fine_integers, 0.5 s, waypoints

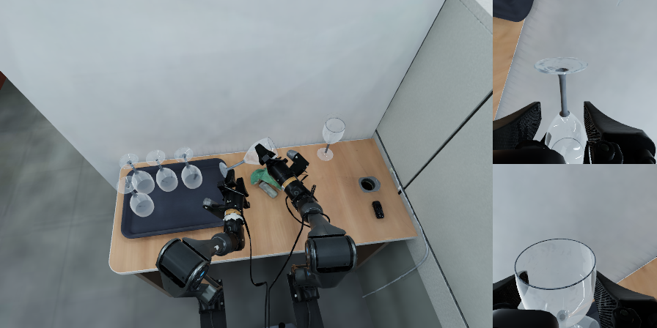R 381 -73 242, 92 40 -5, 15 -46 -88, 75. L 322 33 195, 99 -12 -5, 10 49 87, 49. Camera -173 26 1047, 54 -4 -84, -11 -99 -3
38070,-7326,24206,-16857,5812,-12457,7457,32239,3345,19491,9220,13915,7113,4906

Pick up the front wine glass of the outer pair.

38075,-7341,24208,-16857,5812,-12457,6384,38188,2729,18949,9335,13860,7121,3952
